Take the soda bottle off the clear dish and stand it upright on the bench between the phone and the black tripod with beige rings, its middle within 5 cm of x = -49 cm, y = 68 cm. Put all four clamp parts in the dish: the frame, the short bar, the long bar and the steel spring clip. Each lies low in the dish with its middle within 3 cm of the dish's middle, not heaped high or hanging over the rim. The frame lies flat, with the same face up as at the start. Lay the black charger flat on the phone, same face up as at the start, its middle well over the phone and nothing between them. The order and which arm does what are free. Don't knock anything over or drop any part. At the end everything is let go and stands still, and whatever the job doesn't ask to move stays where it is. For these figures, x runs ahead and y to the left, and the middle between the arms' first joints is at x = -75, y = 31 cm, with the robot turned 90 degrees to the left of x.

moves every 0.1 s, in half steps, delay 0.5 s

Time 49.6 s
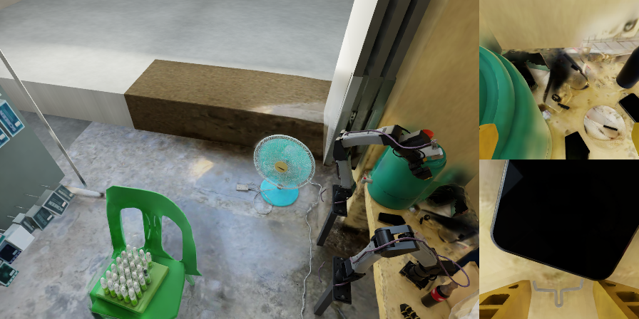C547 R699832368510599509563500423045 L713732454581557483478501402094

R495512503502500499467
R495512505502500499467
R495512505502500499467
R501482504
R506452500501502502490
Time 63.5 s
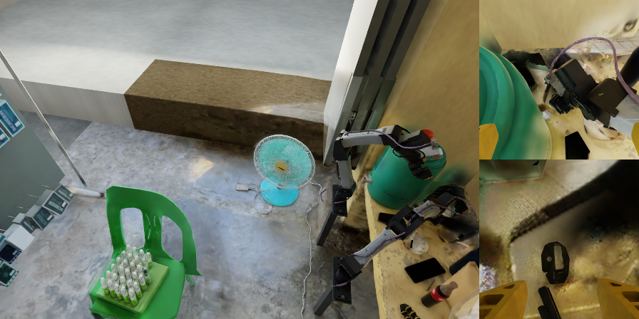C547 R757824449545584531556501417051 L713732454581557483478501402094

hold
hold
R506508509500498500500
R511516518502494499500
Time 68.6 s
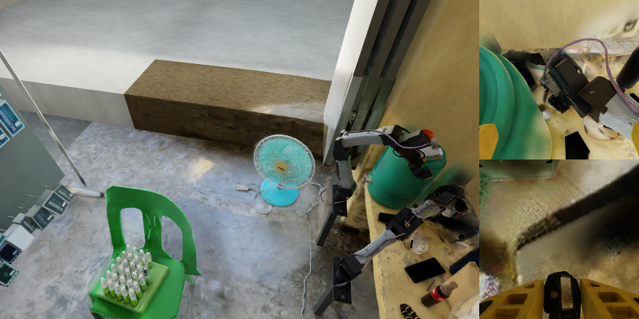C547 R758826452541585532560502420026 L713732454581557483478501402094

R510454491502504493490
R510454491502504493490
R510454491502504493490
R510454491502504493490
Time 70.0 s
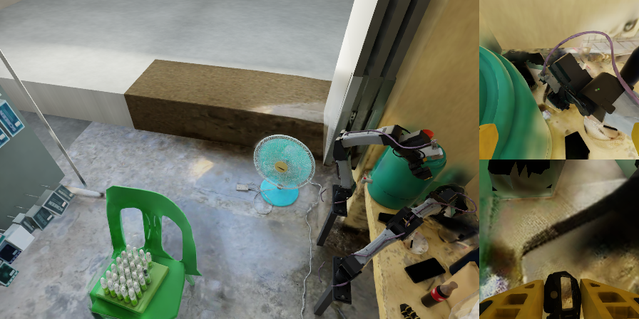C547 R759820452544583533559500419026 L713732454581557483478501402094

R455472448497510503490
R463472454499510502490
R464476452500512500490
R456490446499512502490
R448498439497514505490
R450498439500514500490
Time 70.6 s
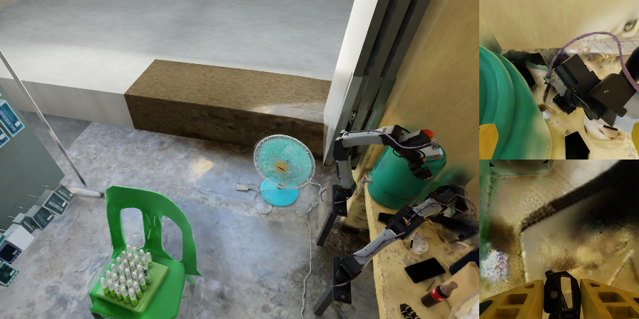C547 R751818446541586530558501418026 L713732454581557483478501402094

R453496440501514498490
R456500446503514495490
R461502446504514493490
R460510443506514490490
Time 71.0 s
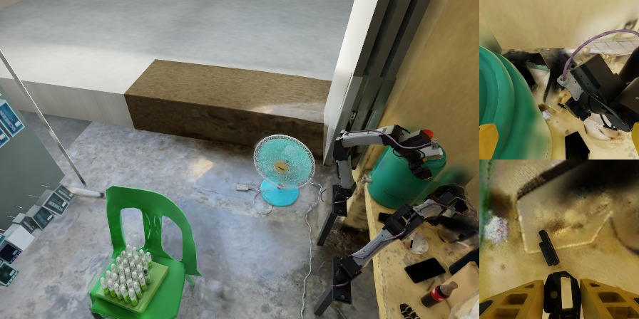C547 R744813438540587527555501416026 L713732454581557483478501402094

R466514449506512490490
R475524453505512488490
R486532462507512486490
R487540466505510488490
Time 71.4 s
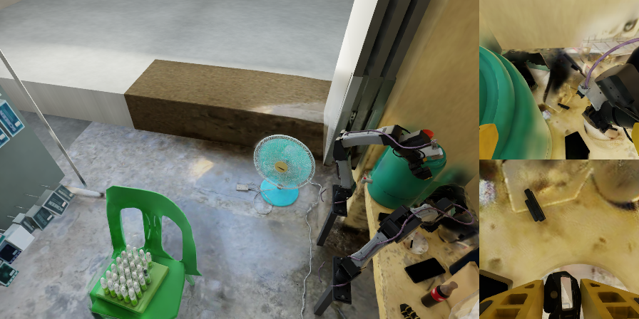C547 R734811427542587524549501413026 L713732454581557483478501402094

R496532478504508491490
R512528491504506493490
R518528499504504493490
R517534502503504495490
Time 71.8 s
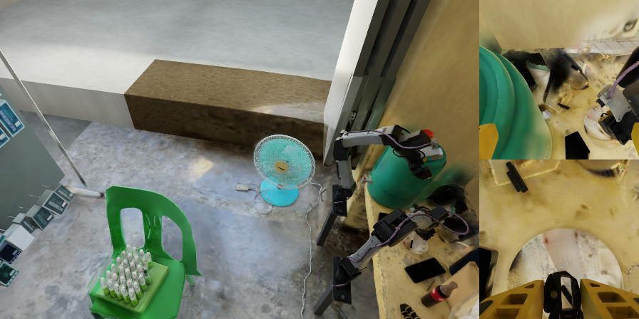C547 R727812418546586523544501410026 L713732454581557483478501402094

R510544499
R508548500
R506554498
R503560497498502507490
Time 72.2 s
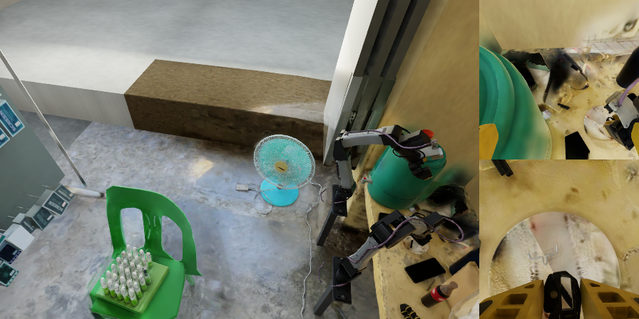C547 R726816414550583524542500409026 L713732454581557483478501402094

R501562496498502507490
R499558496498502507490
R497552497498502507490
R497546497498502507490
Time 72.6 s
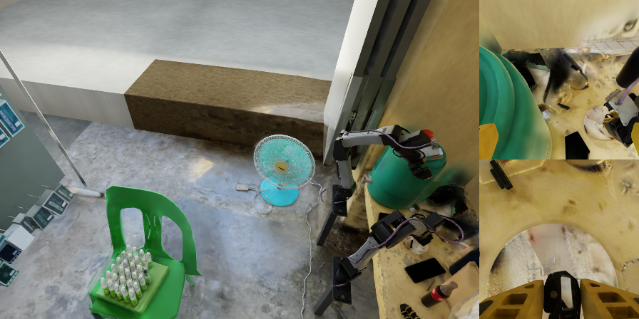C547 R727816415553581525542500409026 L713732454581557483478501402094

R497542497498502507490
R495544497498502507490
R495538497498502507490
R495528497
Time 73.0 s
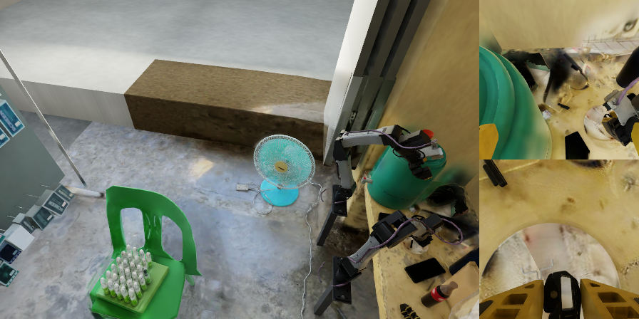C547 R728819415553581524541500409026 L713732454581557483478501402094

R498524499
R498526499
R498526499
R497526497
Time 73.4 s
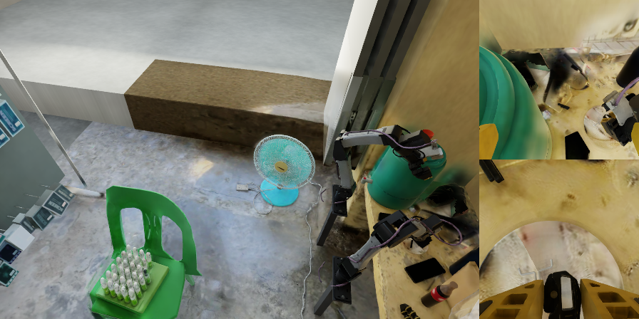C547 R728821414552582524541500409026 L713732454581557483478501402094

R495526497
R495526497
R496526499
R495526497
R495526497
R495526497
R496526499
R495526497
R495524497
R498520499
R498518499
R499516498
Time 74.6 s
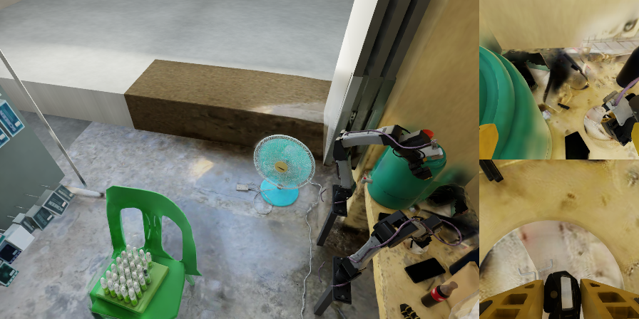C547 R728821415552582524541500409026 L713732454581557483478501402094

R498516499
R498516499
R498516499
R498518499
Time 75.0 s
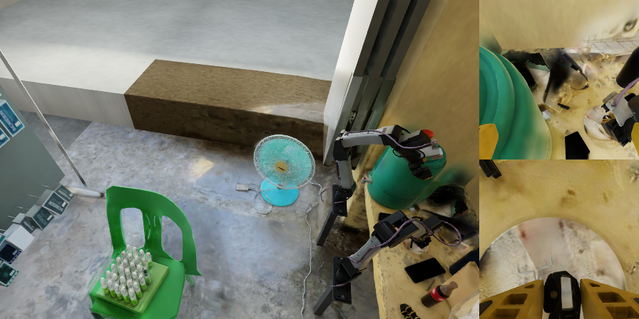C547 R728822414552582524541501409026 L713732454581557483478501402094

R498516499
R498516499
R498512499
R498512499
R503518497
R507526496499500504490
R509532495
R511534495
R510524499
R509518504
R505514505
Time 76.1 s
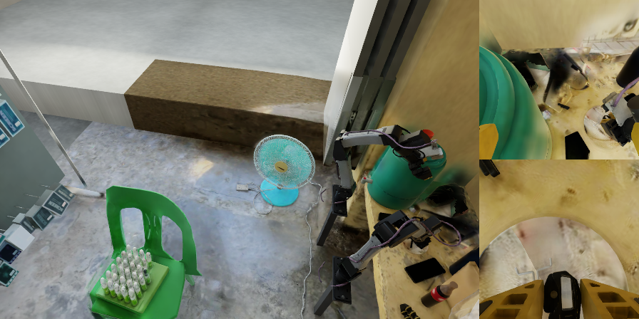C547 R728824414551583523540501409026 L713732454581557483478501402094

R503514503
R501514502501496502514
R499514502501496502509
R496514501501496502508
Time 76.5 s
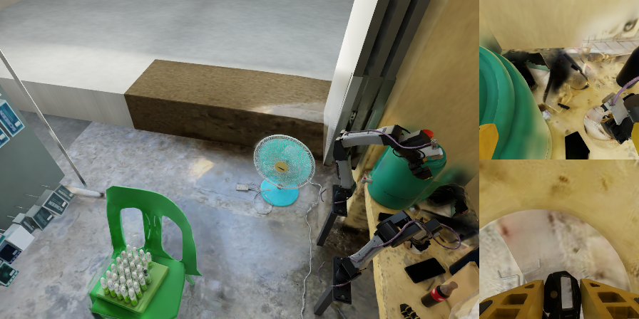C547 R729828413550583522539501408026 L713732454581557483478501402094

R497512503
R495512503
R495512503
R490486501
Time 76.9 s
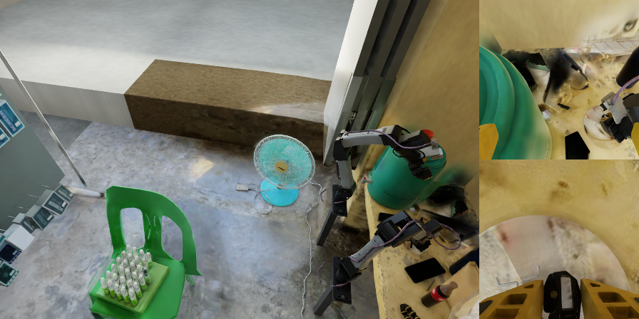C547 R730828413551583522539501408036 L713732454581557483478501402094

R485460500
R492434515501486502500
R503406532501474498500
R524410558504460493500
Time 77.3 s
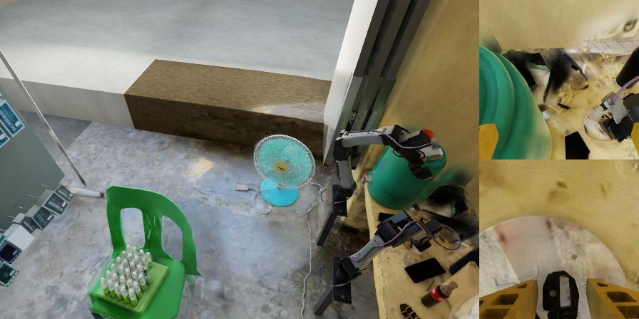C547 R730828413552583523539501408035 L713732454581557483478501402094

R532434572504450493500
R528464581503444495500
R526492588502440499500
R521506592501436502505
R520502596501434502505
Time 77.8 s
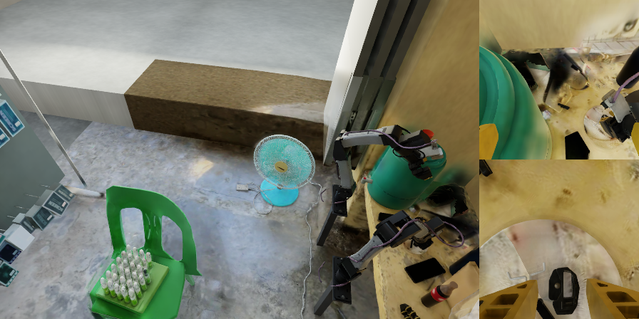C547 R732819415551582526545501411035 L713732454581557483478501402094

R519504592502440501505
R512512584504446501500
R502524570503454503500
R494538553502466506500
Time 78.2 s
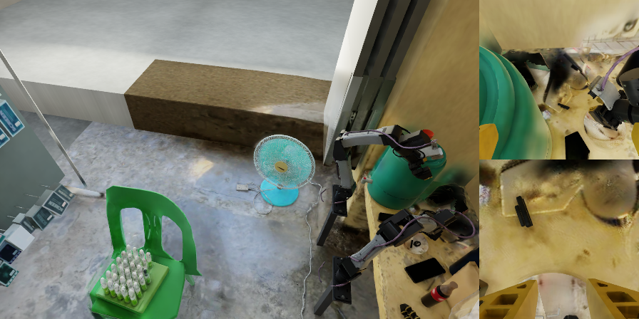C547 R740814426547579540564500424036 L713732454581557483478501402094

R490538540502478506500
R489532534501484504500
R492526531501488504500
R496520530502488501500
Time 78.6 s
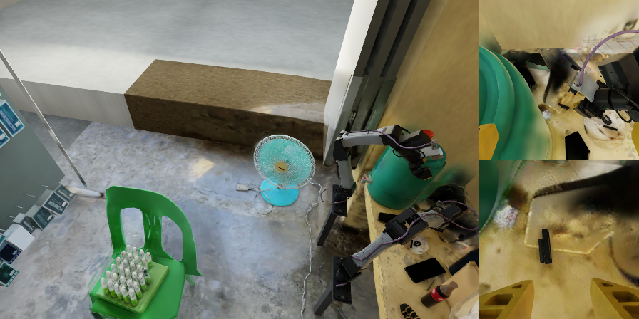C547 R747814437538577551580499441041 L713732454581557483478501402094

R498518530502490499500
R499516527504490499500
R500516529504490499500
R501514527504490499500
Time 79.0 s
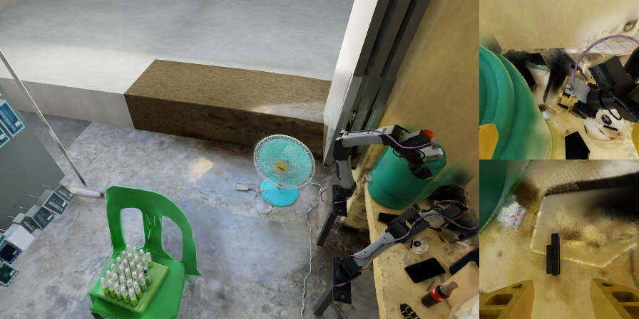C547 R747820440534578552584501445041 L713732454581557483478501402094

R499510525504490499500
R499502525504492499500
R498498523503492497500
R496498524503492497500
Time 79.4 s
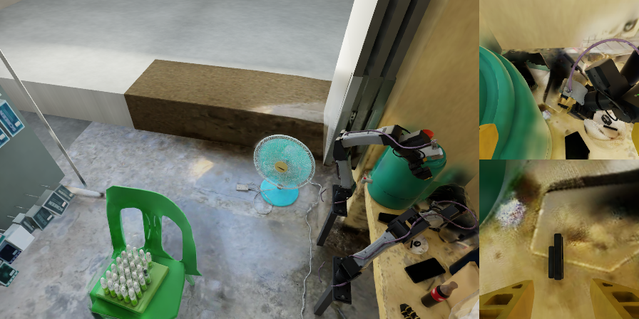C547 R747822441533579552584501446041 L713732454581557483478501402094

R496498522504492499500
R496500522504492499500
R495500520502492499500
R495500520502492499500
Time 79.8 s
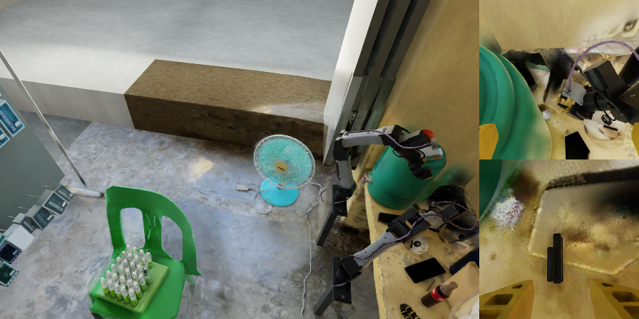C547 R747824442533579552584501446041 L713732454581557483478501402094

R495500520502492499500
R495502520502492499500
R495502520502492499500
R495502518502492501500
R495504514502494501500
R495504512502494501500
R495504512502494501500
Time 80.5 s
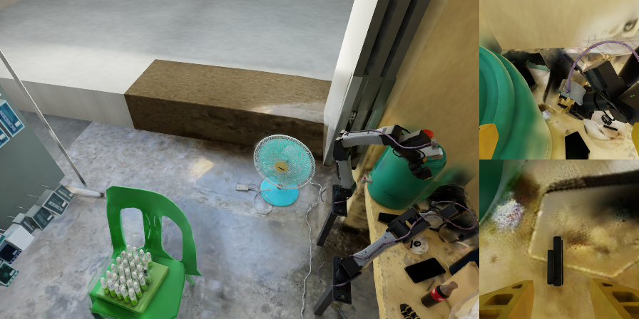C547 R748823442533578553584501446041 L713732454581557483478501402094

R493504512502494501500
R494504510502494501500
R494504510502494501500
R494504510502494501500
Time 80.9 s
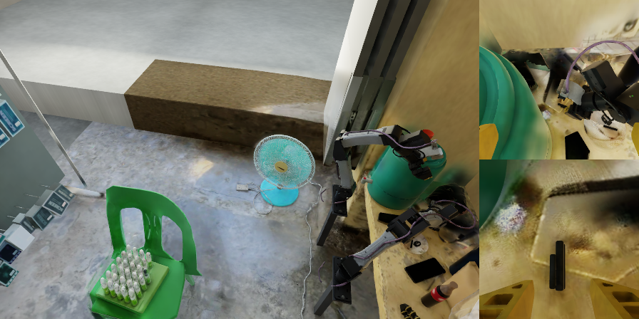C547 R748823443533578553585500447041 L713732454581557483478501402094

R494504510502494501500
R494504510
R494504510
R496504507
R497502505
R501498504
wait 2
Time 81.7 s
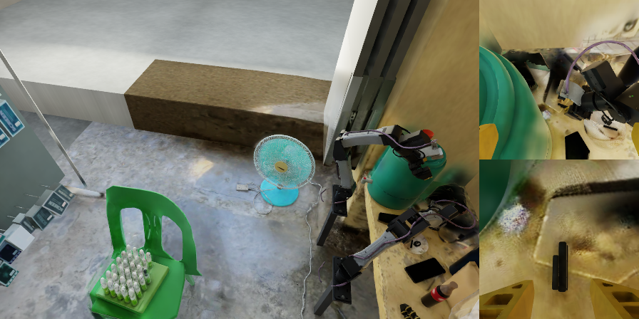C547 R747823444532578555586502448041 L713732454581557483478501402094

hold
hold
hold
R504510501498504501500
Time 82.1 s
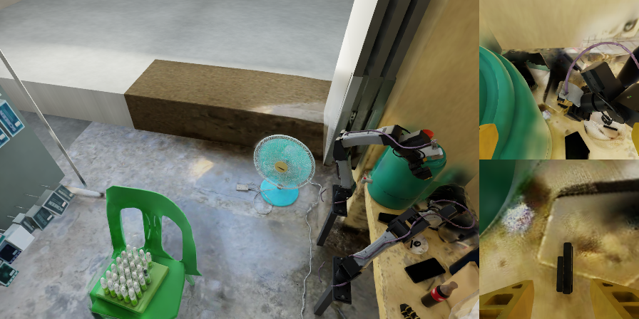C547 R747824444531577555586502449041 L713732454581557483478501402094

R509518504496508499500
R512526505496510499500
R514528507496510499500
R516524504498510499500
R517518502499510498500
R516514500499510496500
R515512502499510496500
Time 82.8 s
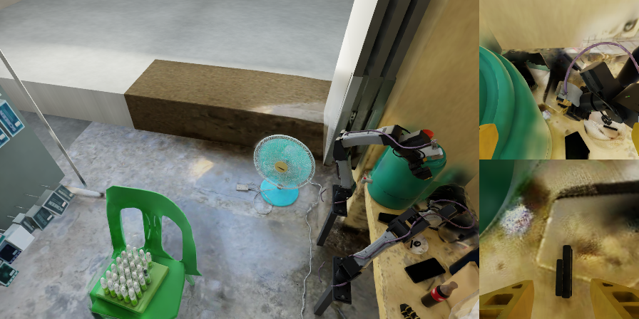C547 R747825445531578555586502449041 L713732454581557483478501402094

R513512503499508496500
R511514501499508498500
R510510499499506498482
R509508495500506500482
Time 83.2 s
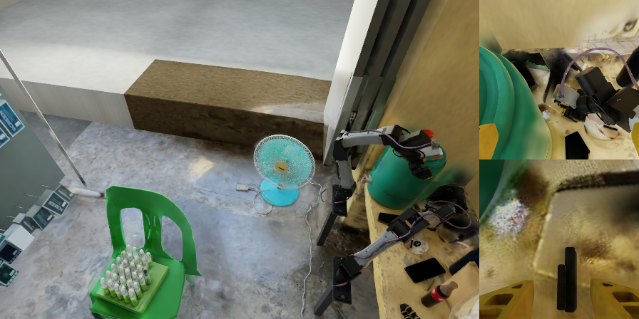C547 R748830446531579553585502448041 L713732454581557483478501402094

R507508494498506501489
R505508495498506501500
R504508493498506501500
R502508493498506501500
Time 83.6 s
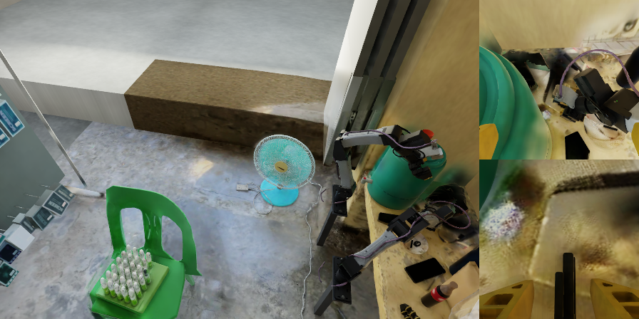C547 R749831447533578553585500448033 L713732454581557483478501402094

R502508493499506502478
R502508493499506502478
R502508493498506501488
R502508493498506501488
R502508493498506501488
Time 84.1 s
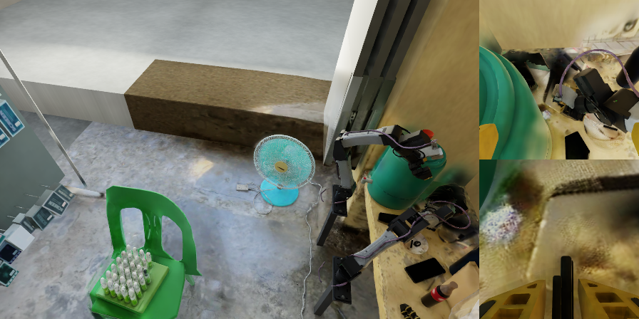C547 R749831448533578554585500448023 L713732454581557483478501402094

R504480499499504502490
R505452505501502504490
R508428506
R508416506
R498450501500502506490
R491482496498502509490
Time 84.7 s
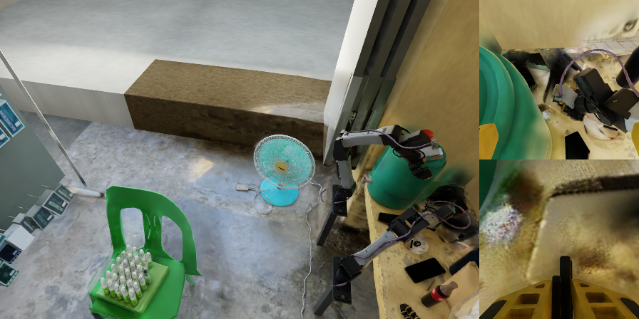C547 R749831448533578554585500448013 L713732454581557483478501402094

R484508494498502509490
R486510495498502509490
R489506497500502506490
R489506497500502506490
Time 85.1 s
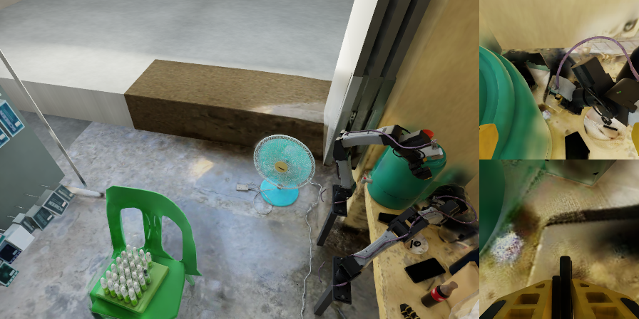C547 R754818450536576555585498447013 L713732454581557483478501402094

R489506497500502506490
R489506497500502506490
R489506497500502506490
R489506497500502506490
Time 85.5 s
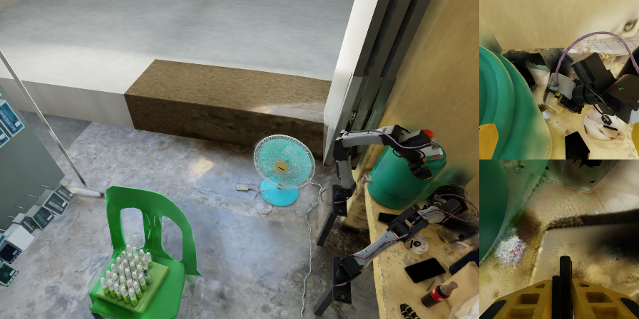C547 R753819449534577554585499447013 L713732454581557483478501402094

R491504498
R494500500
R496496501
R498496501
R498496501
R498496501
R498496501
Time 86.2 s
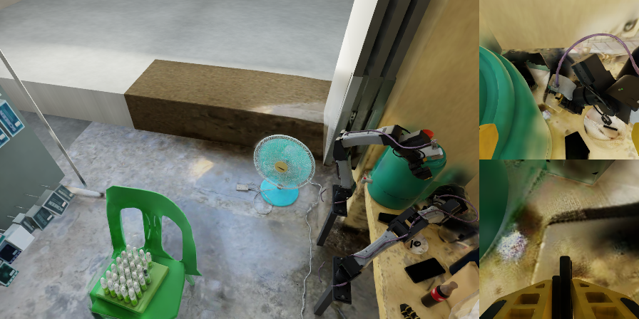C547 R752820449533578554584501446013 L713732454581557483478501402094

R498496501
R498496501
R498496501
R498496501
R485488481498506501490
R472480464496512501490
R460464444496518501490
R468430436497524490490
R480412433500528484490
R479418431502528483490
R477434430502528485490
R471450423501526487490
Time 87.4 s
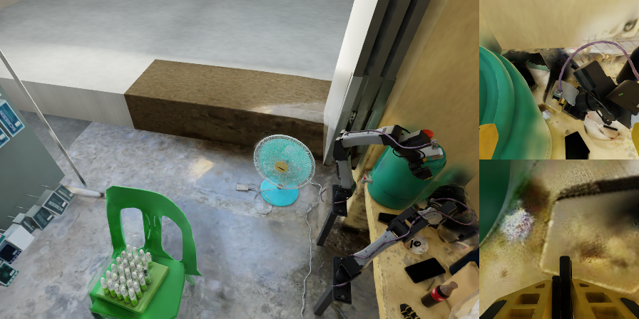C547 R745825446528582550583506445013 L713732454581557483478501402094

R486460442501522487490
R482462449502518485490
R476466450504516482490
R460470443504516482490
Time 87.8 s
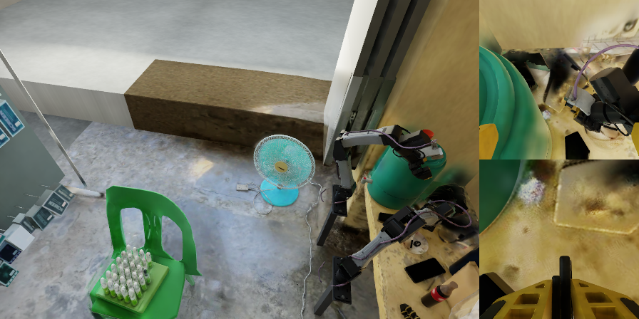C547 R734817436533583546577505436013 L713732454581557483478501402094

R463480446505516480490
R475486455506514478490
R487494460507514479490
R502490470505512480490
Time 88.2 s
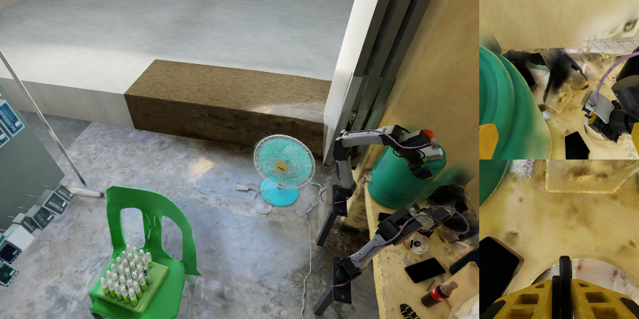C547 R726817427536583542571505430013 L713732454581557483478501402094

R520490482503510481490
R531490492503508481490
R533496493504506482490
R529502492503506487490
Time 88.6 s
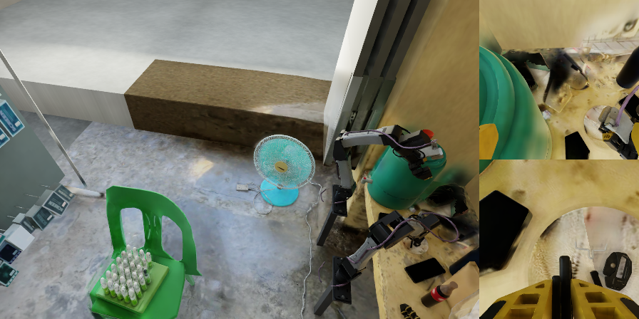C547 R716819421539582542569505427013 L713732454581557483478501402094

R525508491501506489490
R525512491500506492490
R522516490498506492490
R522516490498504492490
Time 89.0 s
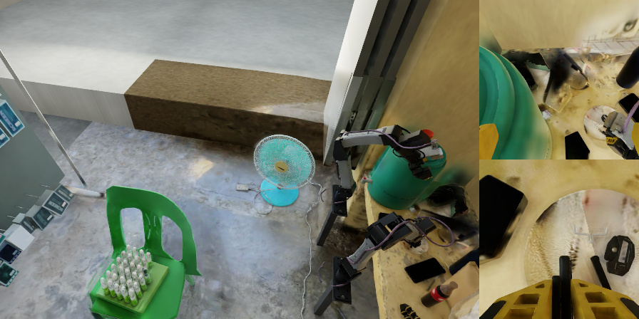C547 R714821419542580542567504426013 L713732454581557483478501402094

R520512490498504492490
R520504488498506494490
R518498491500504492490
R518496489500504492490
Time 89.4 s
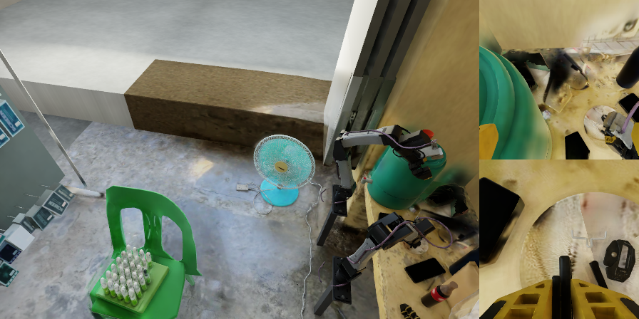C547 R715823419544579543567503426013 L713732454581557483478501402094

R518496489498504494490
R518496489498504494490
R518496489498504494490
R518496491498504494490
